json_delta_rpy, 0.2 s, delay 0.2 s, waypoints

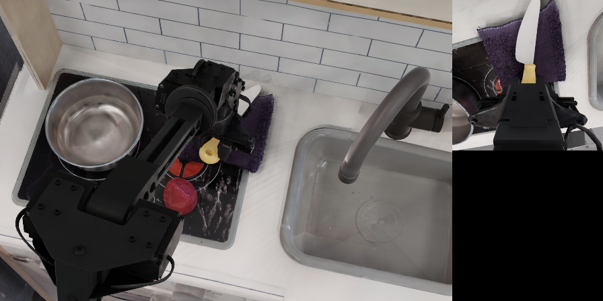R 340 -30 41, -1 1 -100, -23 -97 -1, 26. Camera 5 -131 848, 38 10 -92, 25 -97 0

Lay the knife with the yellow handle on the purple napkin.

{"arm": {"position": {"x": 0.5, "y": 0.2, "z": -3.7}, "rotation": {"roll": 0.0, "pitch": -0.4, "yaw": 0.1}, "grip": 0.00}}
